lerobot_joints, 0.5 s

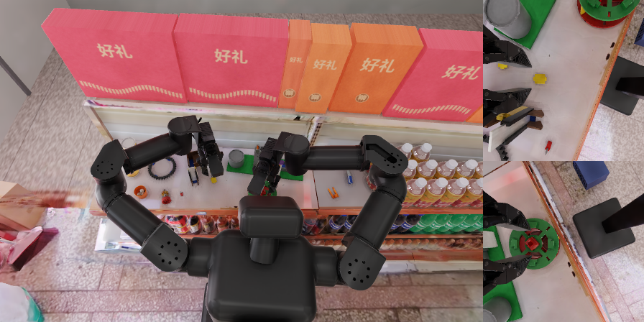R joints -111 -31 102 -122 -14 19 79, 338 -15 81, 0 0 -100, 37 93 0, 46. L joints -106 57 -105 -109 2 -16 -82, 412 207 52, 0 0 -100, -40 92 0, 38. Camera -167 46 1088, 53 3 -85, 8 -100 1
{"right_j1.pos": -111.1, "right_j2.pos": -31.3, "right_j3.pos": 102.1, "right_j4.pos": -122.0, "right_j5.pos": -13.8, "right_j6.pos": 19.0, "right_j7.pos": 79.2, "right_grip.pos": 44, "left_j1.pos": -106.0, "left_j2.pos": 57.5, "left_j3.pos": -105.4, "left_j4.pos": -109.4, "left_j5.pos": 1.6, "left_j6.pos": -15.5, "left_j7.pos": -82.3, "left_grip.pos": 36}

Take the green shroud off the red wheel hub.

{"right_j1.pos": -109.8, "right_j2.pos": -30.9, "right_j3.pos": 103.3, "right_j4.pos": -121.8, "right_j5.pos": -12.4, "right_j6.pos": 19.3, "right_j7.pos": 78.0, "right_grip.pos": 45, "left_j1.pos": -106.0, "left_j2.pos": 57.5, "left_j3.pos": -105.4, "left_j4.pos": -109.4, "left_j5.pos": 1.6, "left_j6.pos": -15.5, "left_j7.pos": -82.3, "left_grip.pos": 37}
